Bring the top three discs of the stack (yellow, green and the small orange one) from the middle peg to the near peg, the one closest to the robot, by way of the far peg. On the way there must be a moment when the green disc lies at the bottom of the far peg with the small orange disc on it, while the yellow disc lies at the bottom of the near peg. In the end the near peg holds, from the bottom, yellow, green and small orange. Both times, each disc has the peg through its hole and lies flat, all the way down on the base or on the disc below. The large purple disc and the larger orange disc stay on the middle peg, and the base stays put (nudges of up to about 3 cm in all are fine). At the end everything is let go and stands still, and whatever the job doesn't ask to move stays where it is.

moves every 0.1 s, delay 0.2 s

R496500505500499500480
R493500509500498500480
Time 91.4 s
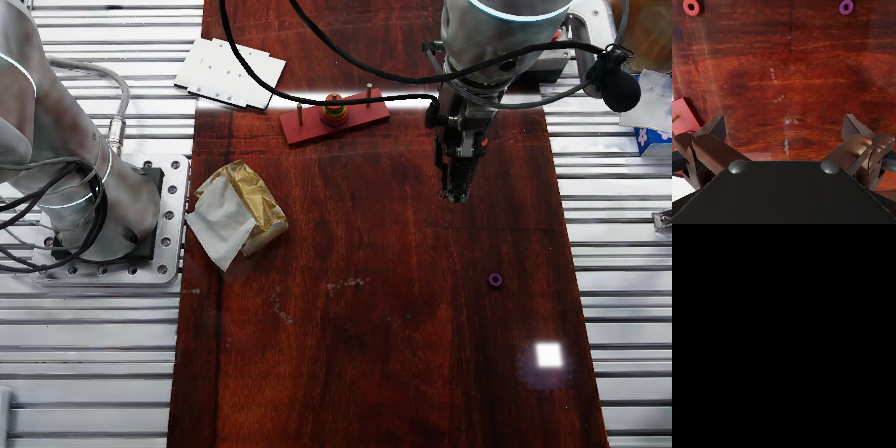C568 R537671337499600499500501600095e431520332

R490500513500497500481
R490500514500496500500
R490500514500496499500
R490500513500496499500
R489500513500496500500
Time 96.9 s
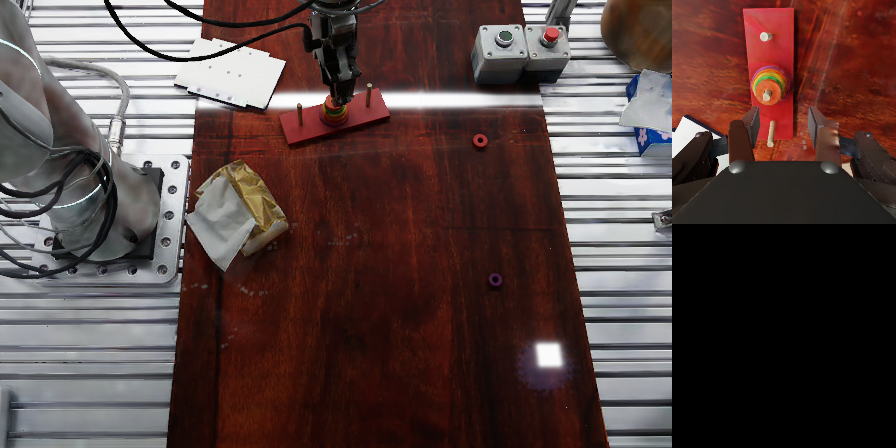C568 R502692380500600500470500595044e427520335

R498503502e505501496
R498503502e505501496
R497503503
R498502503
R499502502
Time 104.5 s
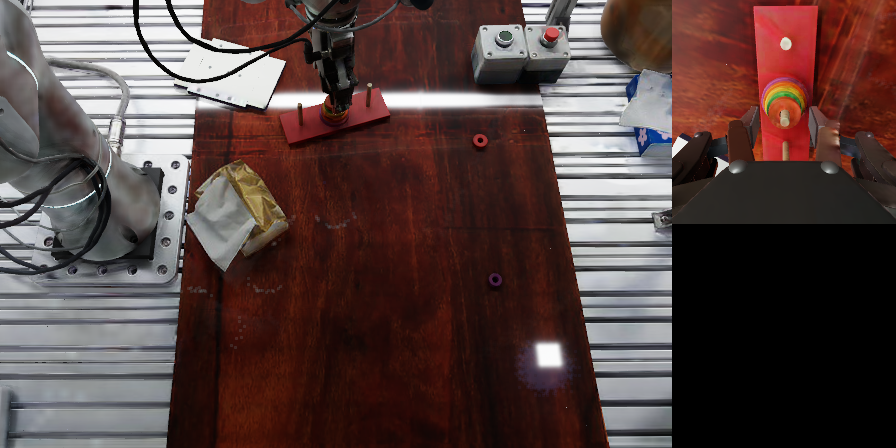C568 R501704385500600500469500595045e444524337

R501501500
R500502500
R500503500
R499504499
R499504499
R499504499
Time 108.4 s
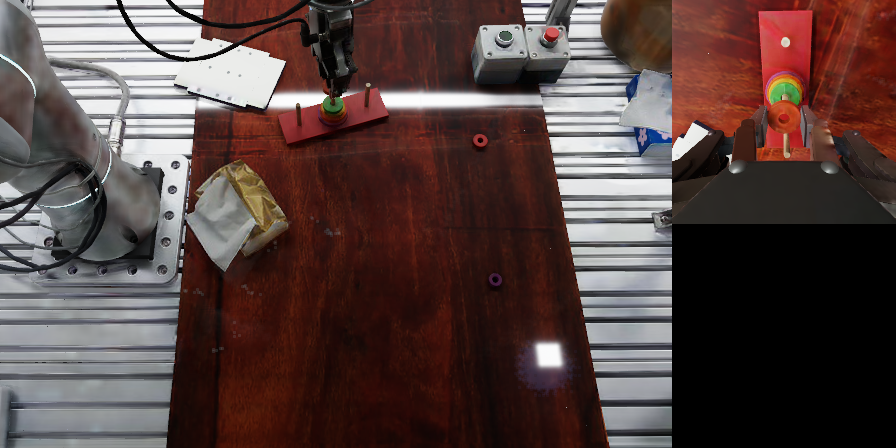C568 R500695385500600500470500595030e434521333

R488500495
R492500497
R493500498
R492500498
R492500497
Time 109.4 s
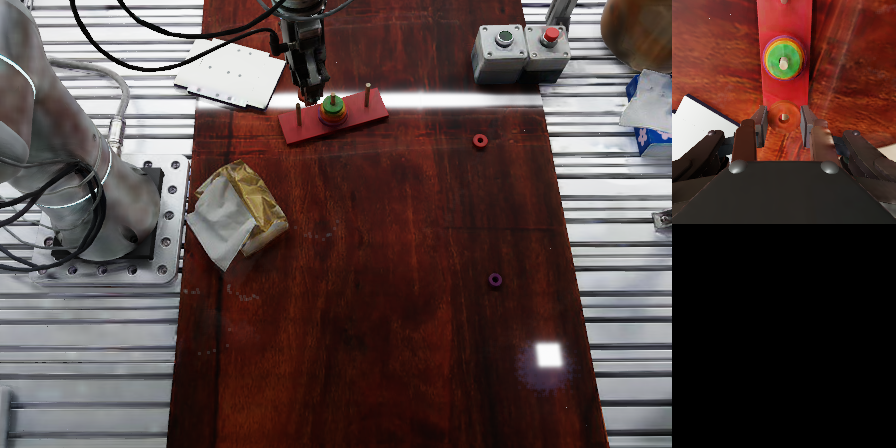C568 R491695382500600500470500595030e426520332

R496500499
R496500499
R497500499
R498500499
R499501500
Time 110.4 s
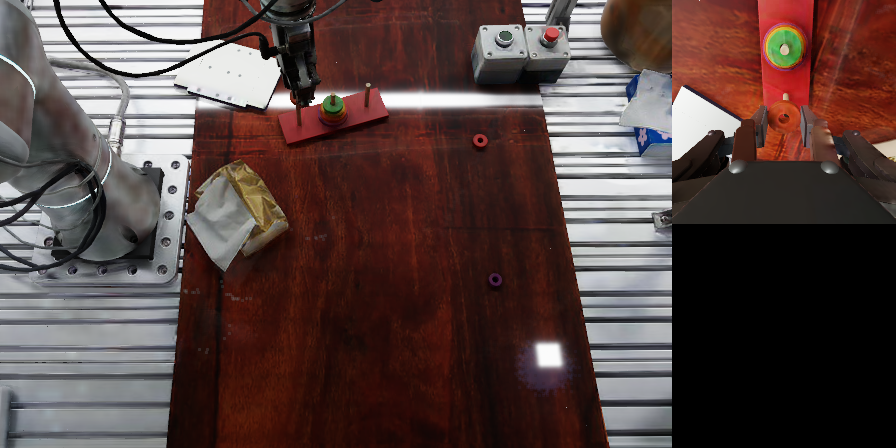C568 R488696381501600500470500595030e425519332

R499504499
R499503499
R499503500e507501496
R500504500e508501496
R498504500
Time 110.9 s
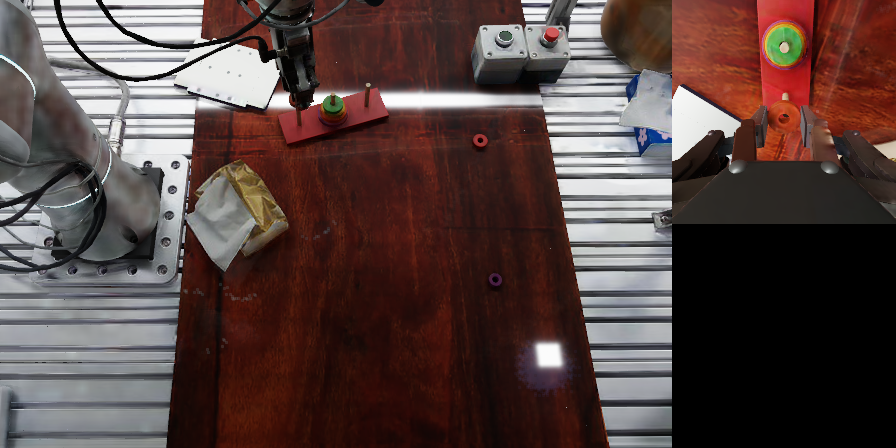C568 R488697381501600500470500595030e426520332

R498502500
hold
hold
hold
hold
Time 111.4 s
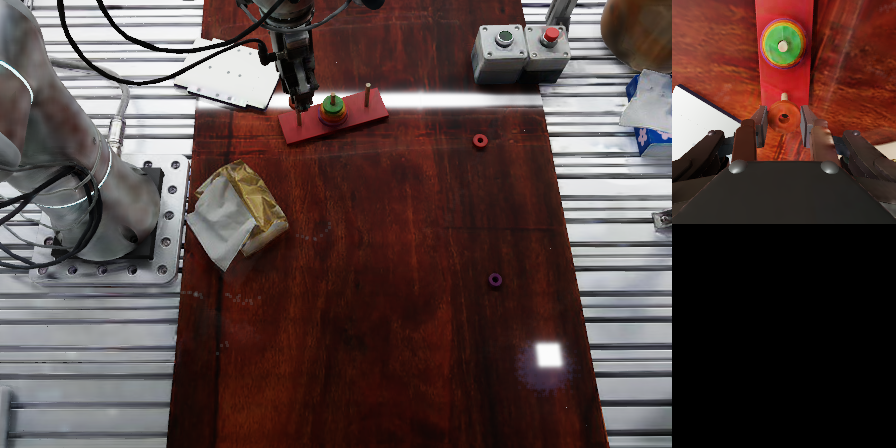C568 R487698381501600500470500595030e428520331

hold
R499501500
R498501499
R497501498
R498500499
hold
R501500500
hold
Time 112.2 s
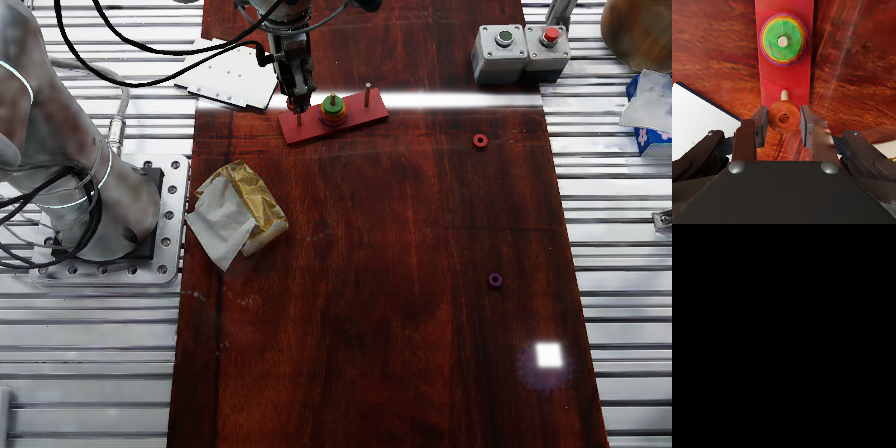C568 R486699380500600500470500595030e428520331

R501501499
R500502499
R500502499
hold
R500501500
R500500500
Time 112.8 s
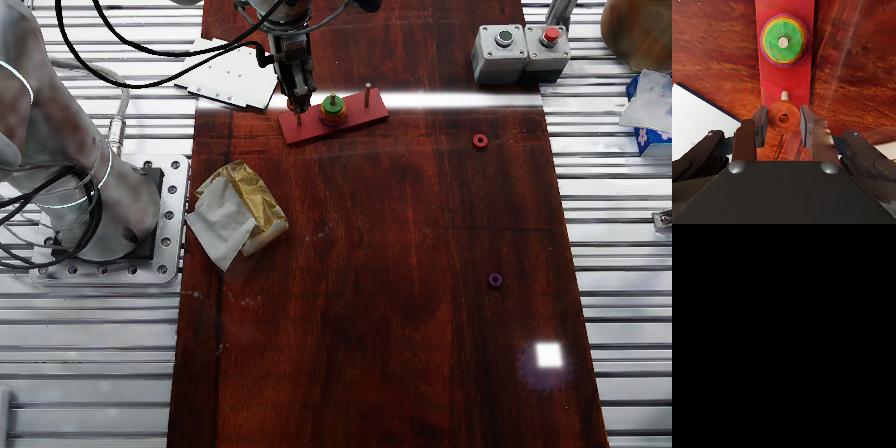C568 R486699380501600500470500595030e428520331

hold
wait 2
R500500498
R501500496
R501500496
R501500497
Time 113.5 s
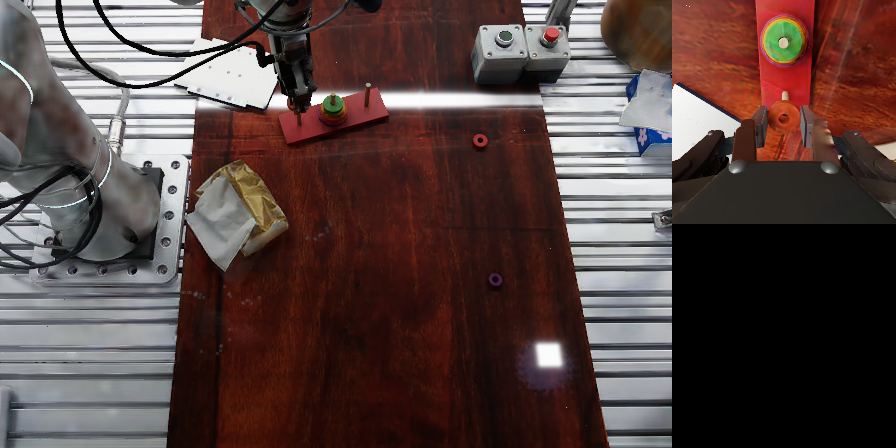C568 R487699381501600500470500595030e428520331

R501500498
R502500499
R502500500
R501500501
R500500503
R499500503
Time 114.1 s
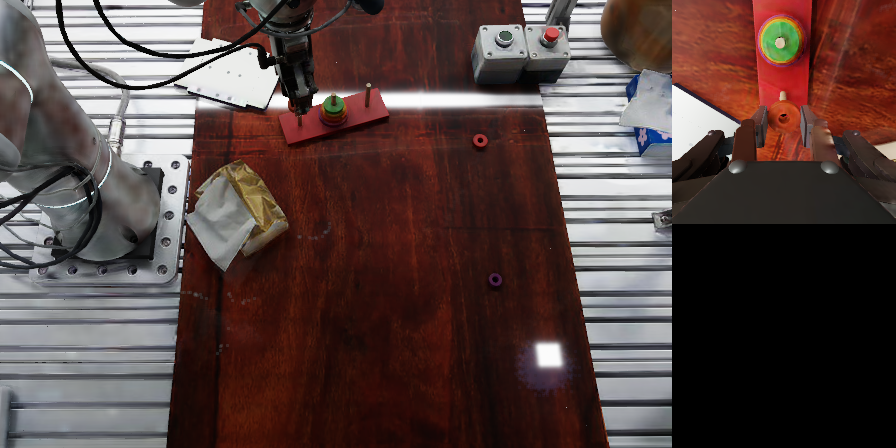C568 R487699380501600500470500595030e428520331

R498500503
R499501502
R499503502
R498504502
R496504499
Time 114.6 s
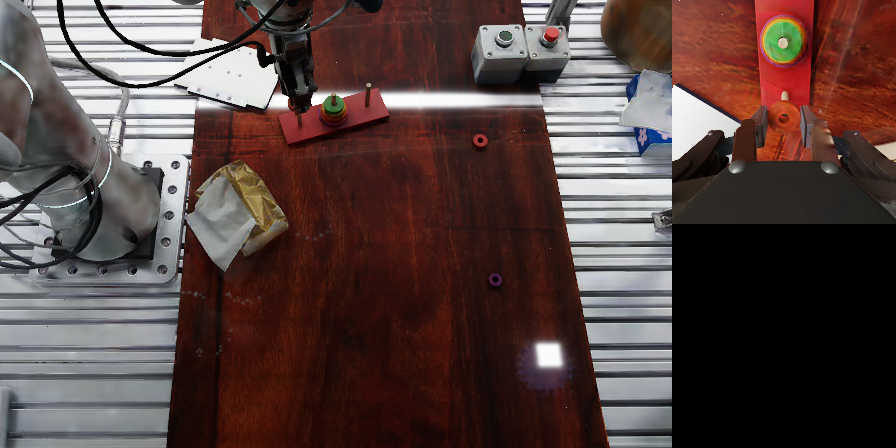C568 R487699381501600500470500595030e428520331

R495503497e503501497
R496502497
R496501495
R498501497
R499501499
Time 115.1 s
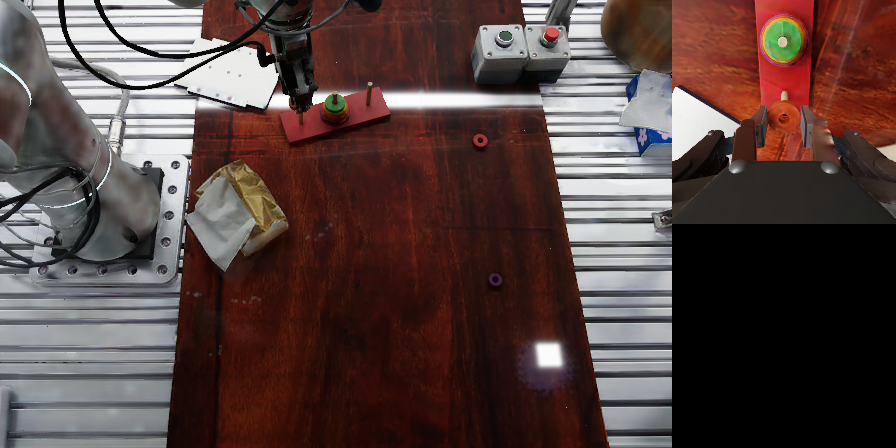C568 R487699381501600501470500595030e429520331

R500500500
hold
hold
hold
hold
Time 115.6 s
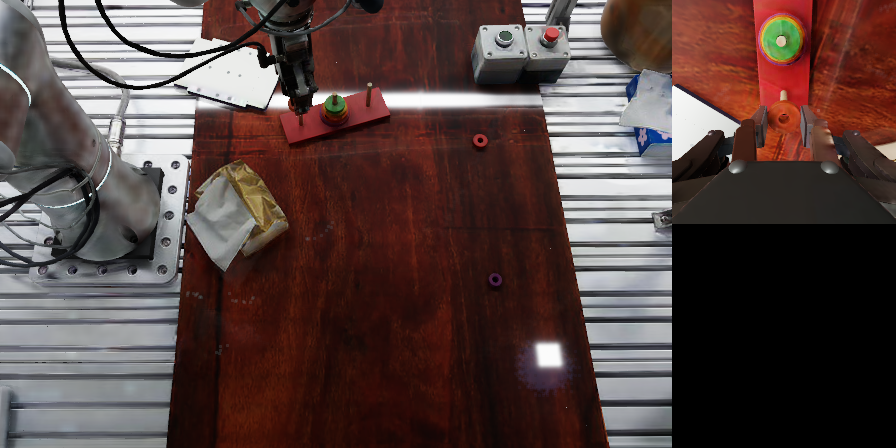C568 R487699380501600500470500595030e429520330

R500500500
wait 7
R499500501
R498500502
R498500502
R499500503
R501501502
R502501501
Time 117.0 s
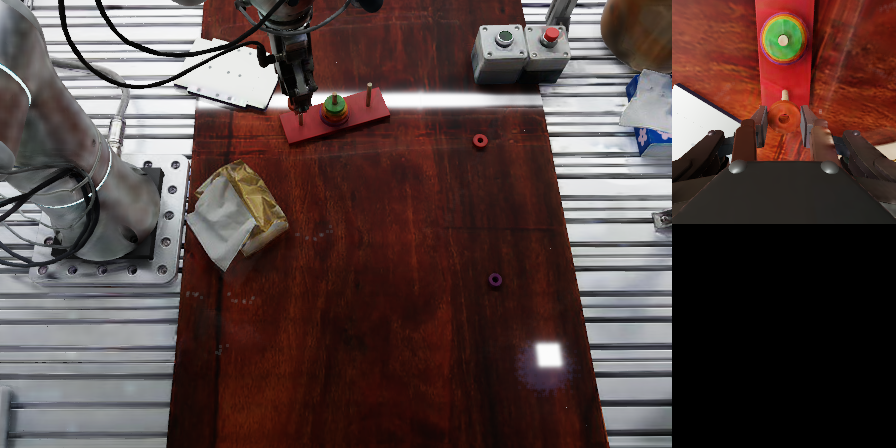C568 R487699381501600500470500595030e429520330

R502501499
R502500498
R502499498
R502499497
R502499497
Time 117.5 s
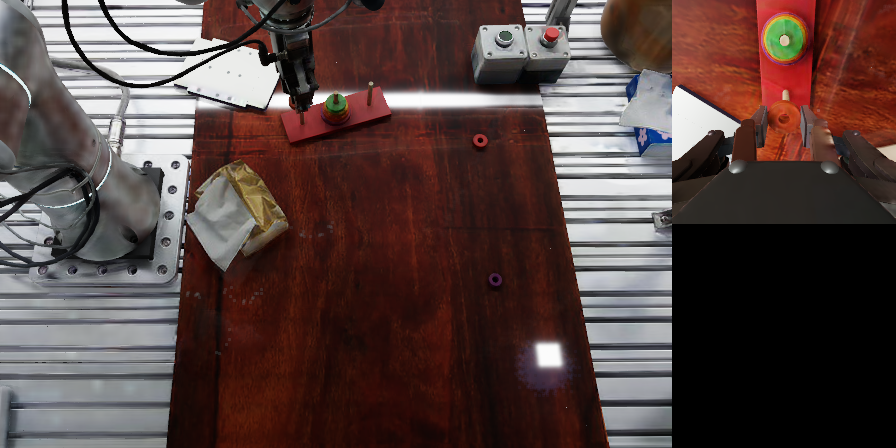C568 R487699381501600500469500595030e429520330

R502499498
R501499498
R501501498
R500502498
R498503498
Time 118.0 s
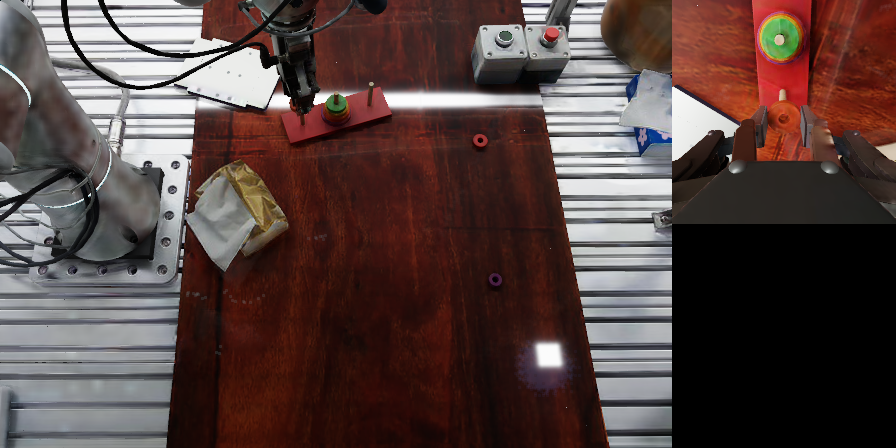C568 R488699380500600500470500595030e429520330

R497502499
R496502500e501500498
R496501500
R497501500
R499501500
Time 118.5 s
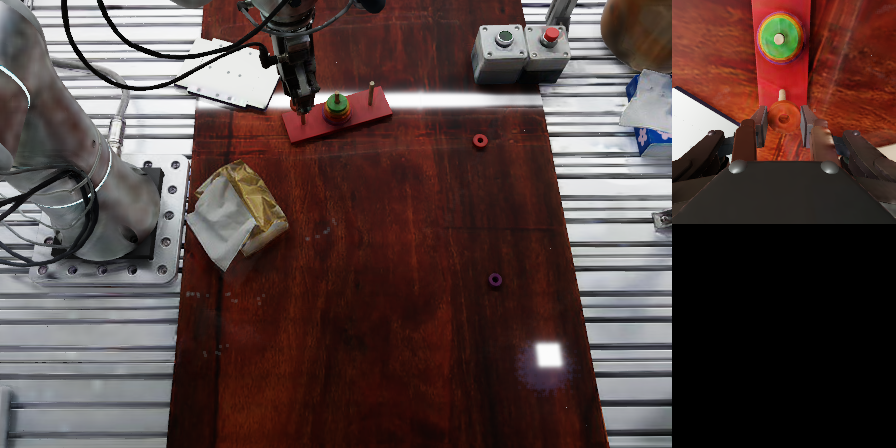C568 R488699380501600500470500595030e429520330

R500500501
hold
hold
hold
R500500500
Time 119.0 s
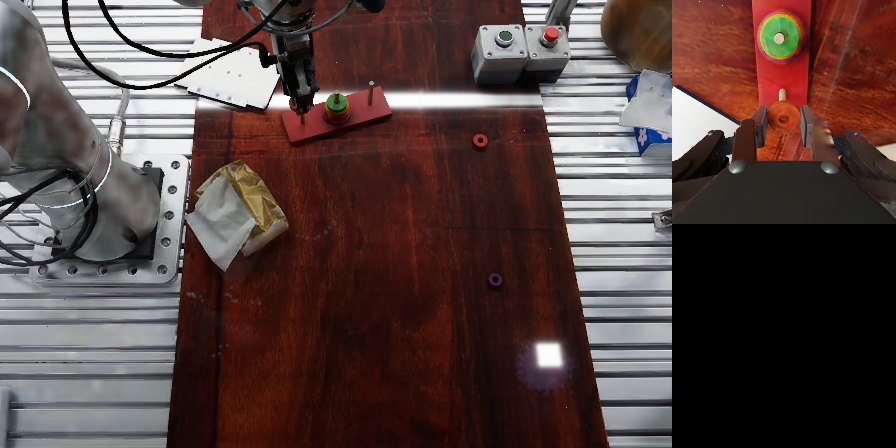C568 R487699380501600500470500595030e429520330

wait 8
R500498500
R500497500
R502496501
R504497503
R504497503
R504498503
R503500502
